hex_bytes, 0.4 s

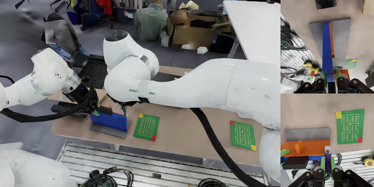R -68 619 457, 0 100 0, 96 0 -28, 15. L -199 683 477, 47 87 -13, 27 1 96, 21. Camera 798, 0 76 65, 100 0 0

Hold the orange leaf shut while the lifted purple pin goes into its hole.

805801879800800800FF8800800800800800800FFF
